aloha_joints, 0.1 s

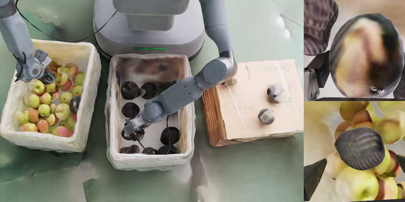R joints 57 19 -146 97 -29 34 -36, 190 -506 203, -29 -5 -96, 43 88 -18, 98. L joints -5 -78 93 -69 -93 24 -4, 440 -90 89, 11 -40 -91, -83 -55 14, 75. Camera 933 -4 1924, -34 1 -94, -2 100 2
[-0.081, -1.363, 1.615, -1.202, -1.625, 0.425, -0.069, 0.74, 0.987, 0.340, -2.554, 1.701, -0.502, 0.587, -0.635, 0.97]

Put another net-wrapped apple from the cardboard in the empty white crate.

[-0.076, -1.367, 1.615, -1.195, -1.624, 0.422, -0.067, 0.33, 0.972, 0.342, -2.547, 1.697, -0.509, 0.582, -0.628, 0.97]
